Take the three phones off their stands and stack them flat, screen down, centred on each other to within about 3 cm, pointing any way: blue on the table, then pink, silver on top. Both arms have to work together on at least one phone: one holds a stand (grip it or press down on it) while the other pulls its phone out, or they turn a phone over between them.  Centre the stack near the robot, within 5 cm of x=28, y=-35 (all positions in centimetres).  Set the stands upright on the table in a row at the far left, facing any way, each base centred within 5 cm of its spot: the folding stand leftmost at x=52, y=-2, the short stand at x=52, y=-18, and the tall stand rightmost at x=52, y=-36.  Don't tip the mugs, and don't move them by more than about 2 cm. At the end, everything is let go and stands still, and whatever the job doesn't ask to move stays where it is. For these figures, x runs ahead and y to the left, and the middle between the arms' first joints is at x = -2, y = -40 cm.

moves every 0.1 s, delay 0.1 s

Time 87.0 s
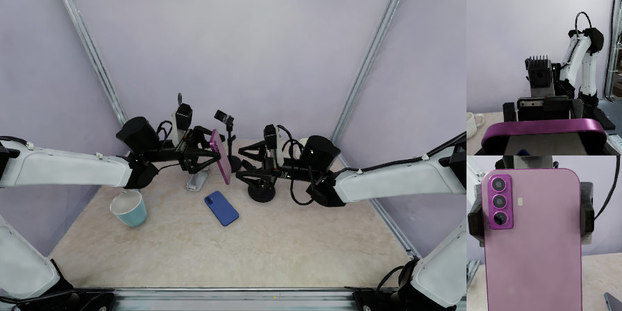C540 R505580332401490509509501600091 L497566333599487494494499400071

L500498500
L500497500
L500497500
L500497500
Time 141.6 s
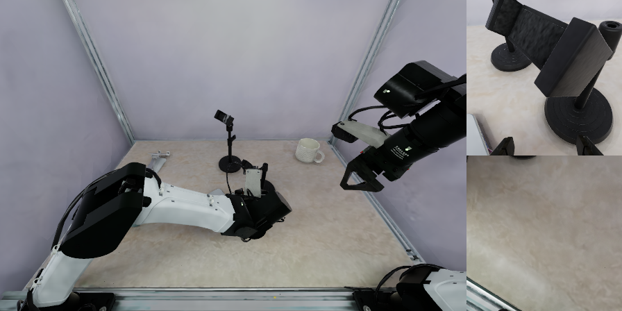C540 R571578317481594528581499558091 L518623348500539592600501500051

L521505500509496503500
L515507500508496504500
L511507503507497505500
L512505506507497504500
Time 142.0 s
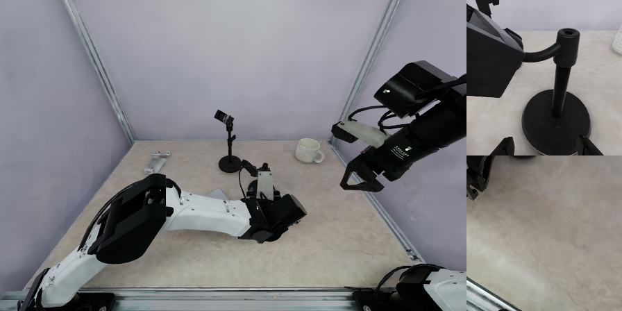C540 R571578317481594528581499558091 L528623350498532595600498502051

L510506505507497505500
L507506504506497504500
L504505505505498504500
L502504506505498503500
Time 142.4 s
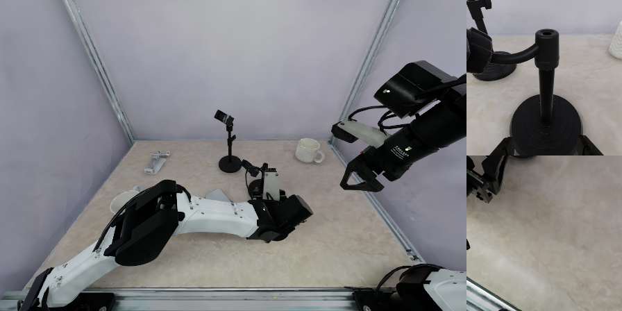C540 R571578317481594528581499558091 L531625351497530595600499503051

L501503508504498503500
L500504511504498502500
L499505510504498502500
L498505507503498502500
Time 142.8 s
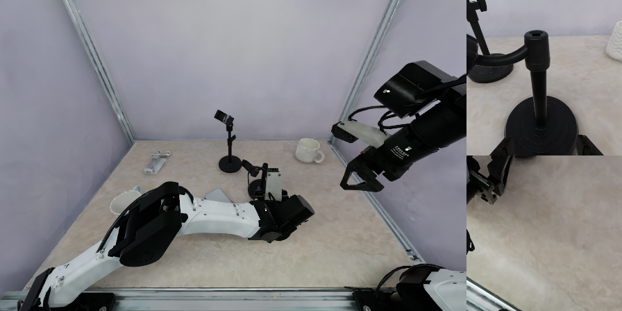C540 R571578317481594528581499558091 L533625352498528596600500502051

L497506507503497502500
L496506506503497503500
L496506505503497503500
L495506505502497503500
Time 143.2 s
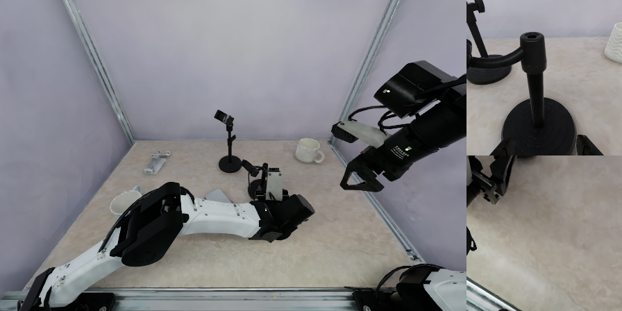C540 R571578317481594528581499558091 L533625352499528596600499502051

L495505505502497502500
L495505504502498502500
L496503503
L498500501
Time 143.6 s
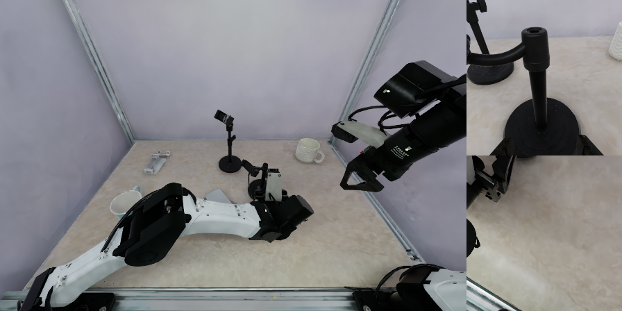C540 R571578317481594528581499558091 L532626353497527596600501503051

L498502499
L498503498
L499504498
L499504498
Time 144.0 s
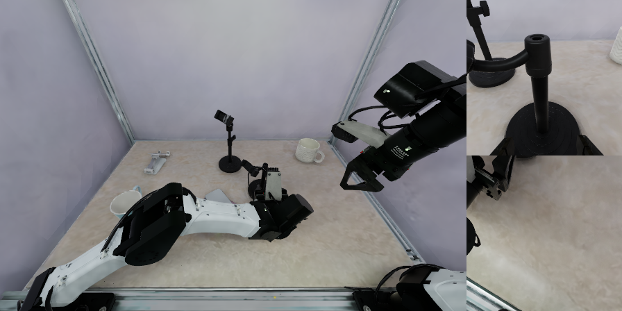C540 R571578317481594528581499558091 L532625354496525597600501504051

L500502499
L500502499
hold
hold
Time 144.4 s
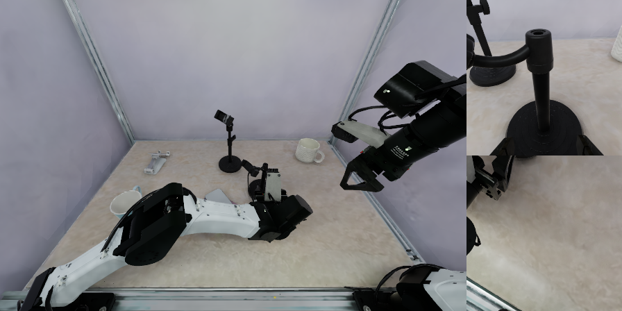C540 R571578317481594528581499558091 L532626354496525597600501504051

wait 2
L500501505
L500502510
L500504518
L500506524
L501507521
L504506519
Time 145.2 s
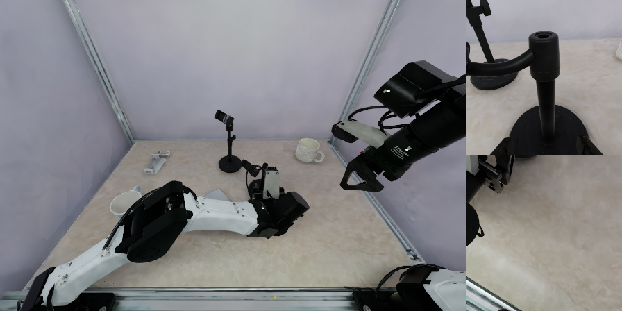C540 R571578317481594528581499558091 L530627358494525597600503505051

L507501515500502497500
L510497514500503496500
L511495513500503495500
L510494511500502495500
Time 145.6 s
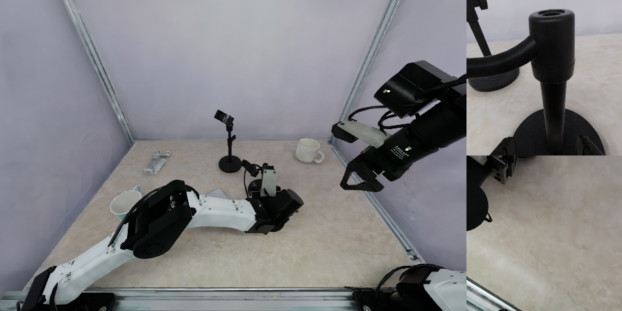C540 R571578317481594528581499558091 L529630361493526596600505506051

L508495512500502496500
L508496512500502496500
L508497512500502496500
L508497512500502496500
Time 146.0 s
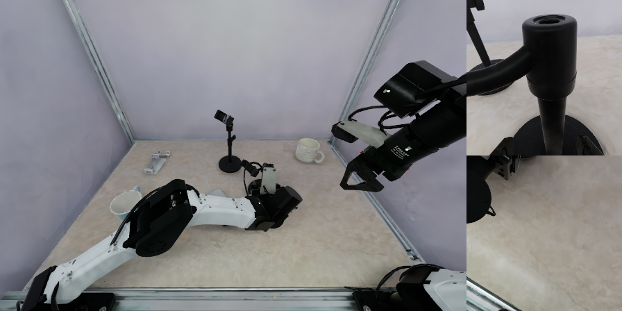C540 R571578317481594528581499558091 L529630364493526596600505505051

L508496510500502496500
L508494507500502496500
L508493505500502496500
L508493504500502495500
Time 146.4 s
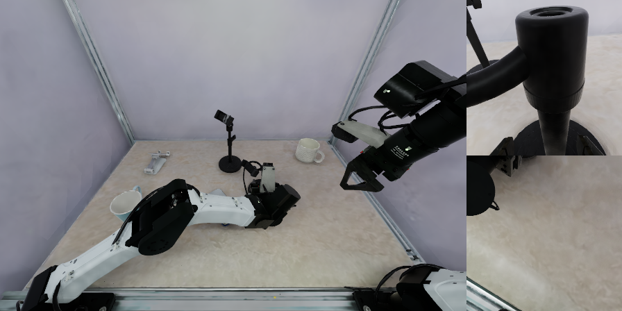C540 R571578317481594528581499558091 L529631366493526596600505506051

L508494504500502496500
L508494504500502496500
L507494503501502496500
L504497503500501497500
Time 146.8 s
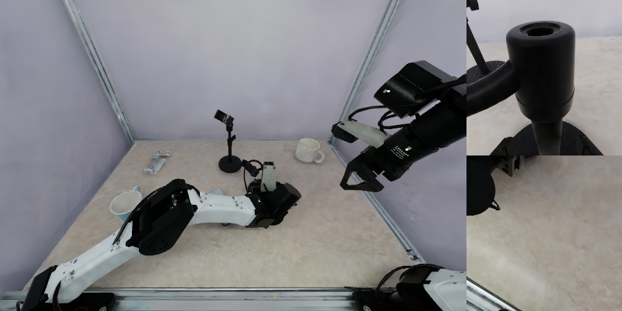C540 R571578317481594528581499558091 L531630366495526596600503504051

L502500502
L500501501
hold
L499501499
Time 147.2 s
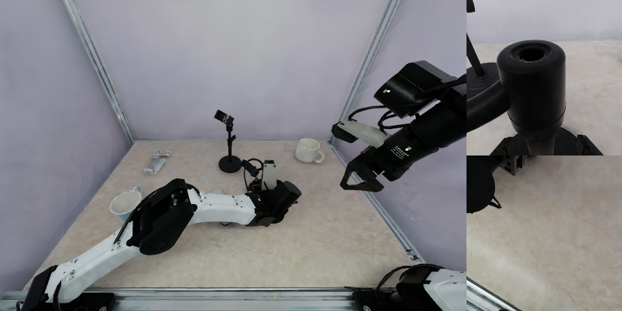C540 R571578317481594528581499558091 L532629367496526597600501504051

L499501499
L499501499
L499502499
L499501499
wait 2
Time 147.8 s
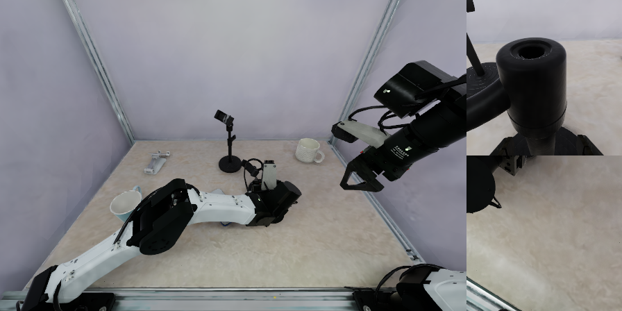C540 R571578317481594528581499558091 L531629367496526596600501504051

hold
hold
hold
L500499500501500500460
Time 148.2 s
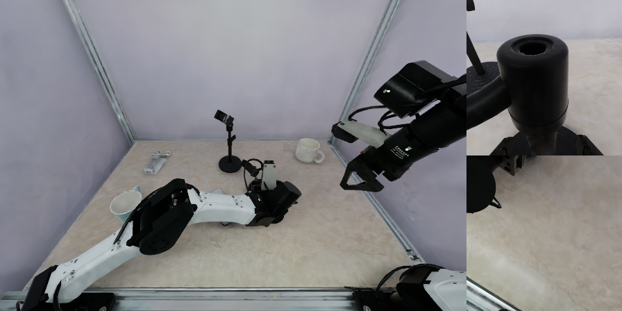C540 R571578317481594528581499558091 L531629367496526596600501504051

L500500500501500500460
L500500499501500500463
L500500499501500500485
L500500500501500500485
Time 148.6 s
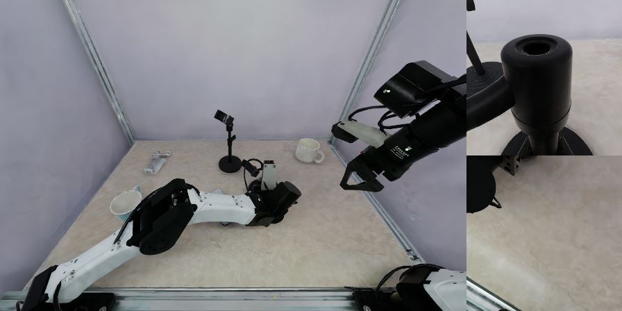C540 R571578317481594528581499558091 L531629367496526596600501504016

L499500500501500500485
hold
hold
hold
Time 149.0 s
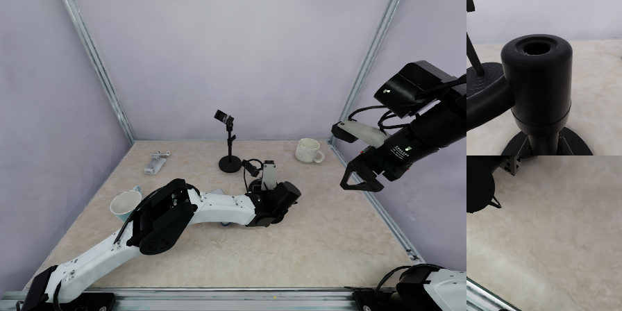C540 R571578317481594528581499558091 L531629367496525597600501503016

hold
L500489501501498497490
L501477503503497494490
L501457504505496491490
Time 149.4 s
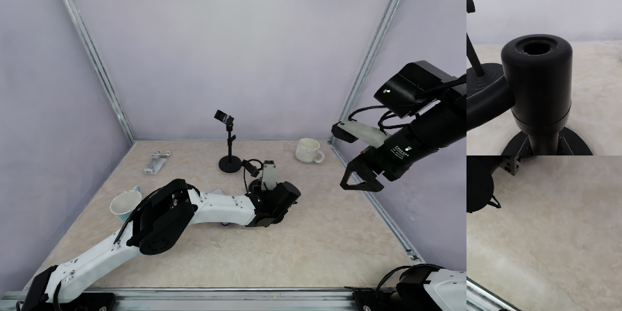C540 R571578317481594528581499558091 L532629367496525597600501503016

L502438505507495488490
L500425504507495488490
L500426504507495488490
L500427505508495487490
L501427505508495486490
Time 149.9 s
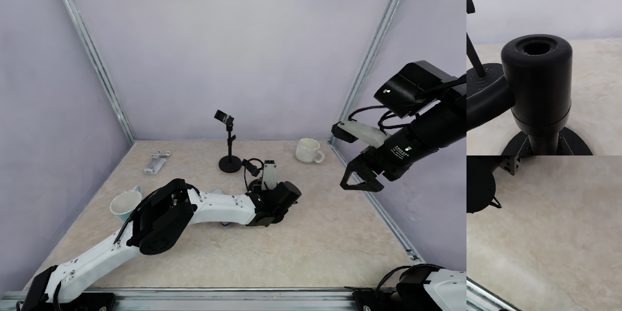C540 R571578317481594528581499558091 L531629367496526597600503504016

L501427505508496486490
L502427504508496486490
L502427504509496485490
L502429504508496485490
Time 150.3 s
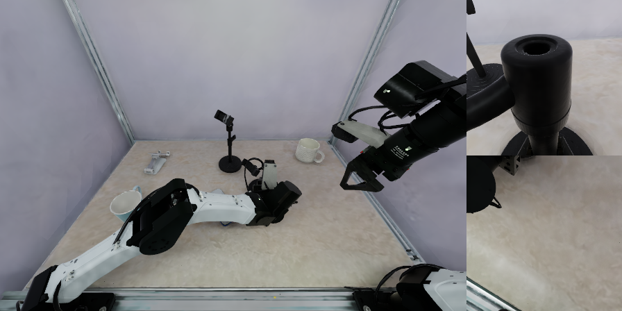C540 R571578317481594528581499558091 L531628367496526597600503504016

L499423504508496487490
L490431507506496490490
L480448510503496494490
L469475516500496499490
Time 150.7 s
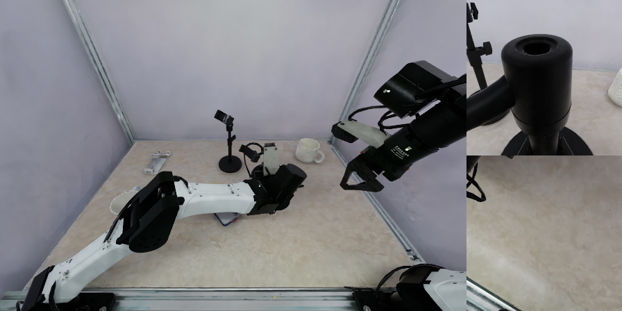C540 R571578317481594528581499558091 L531603368495518598599487508016

L459501522498496503490
L457522524496496507490
L458529524496497506490
L461524522497499505490
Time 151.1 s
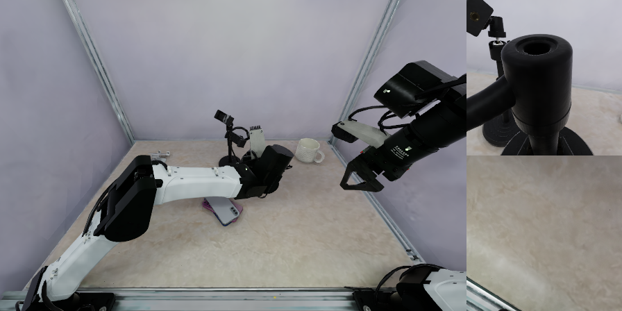C540 R571578317481594528581499558091 L519598374488518598598487515016

L463517519498501503490
L477508513499503500490
L479503513499504498490
L477504514499505498490
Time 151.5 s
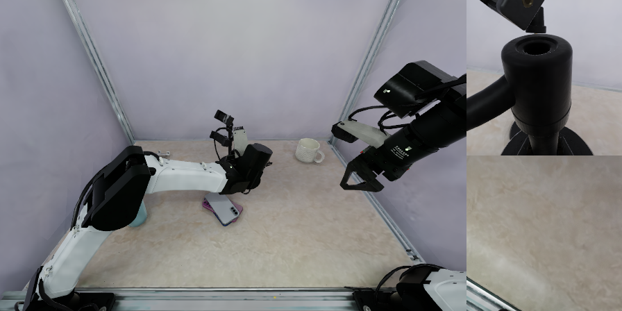C540 R571578317481594528581499558091 L505601381480518596597491522016

L469510516498505501490
L478514512498506502490
L476515516498505502490
L475515516499506501490
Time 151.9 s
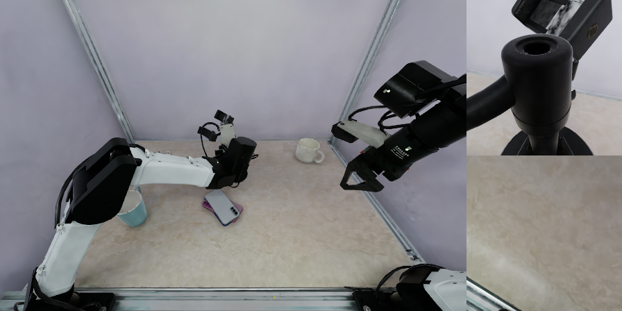C540 R571578317481594528581499558091 L494599385478517596597490524016

L471516516499506501490
L480513512499507501490
L478510515500507500490
L477509515500508500490
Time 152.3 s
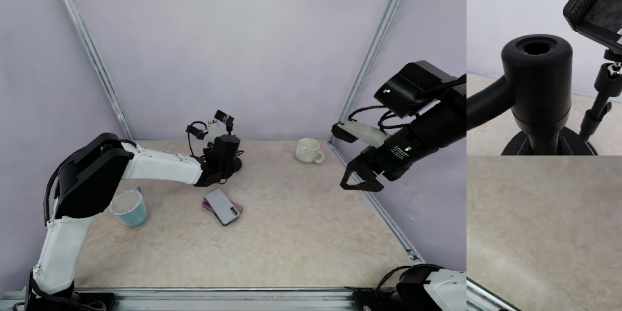C540 R571578317481594528581499558091 L483600390475517595596491527016

L472511516500508500490
L481512513500508501490
L479511515500508500490
L479512516501509500490
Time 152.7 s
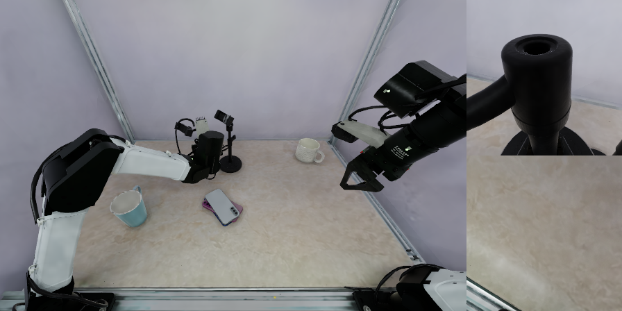C540 R571578317481594528581499558091 L470600395473516595595491529016

L474513517501509501490
L483511514501509500490
L480510516501508500490
L480509517502509500490
